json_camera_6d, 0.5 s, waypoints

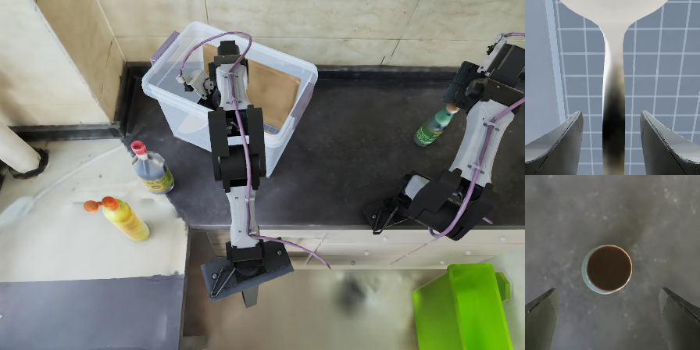R 523 -196 875, 34 -33 88, 89 42 -19, 66. L -111 -152 967, -39 26 89, 43 -80 42, 38. Camera 895, 2 -44 -90
{"right": {"position": [0.523, -0.196, 0.875], "rotation": [0.311, -0.845, -0.435, 0.887, 0.422, -0.187], "gripper": 0.066}, "left": {"position": [-0.111, -0.152, 0.967], "rotation": [-0.816, -0.545, -0.195, 0.431, -0.797, 0.423], "gripper": 0.038}}

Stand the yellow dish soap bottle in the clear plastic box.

{"right": {"position": [0.522, -0.196, 0.875], "rotation": [0.311, -0.845, -0.435, 0.888, 0.422, -0.185], "gripper": 0.066}, "left": {"position": [-0.104, -0.157, 0.945], "rotation": [-0.820, -0.542, -0.186, 0.431, -0.797, 0.423], "gripper": 0.038}}
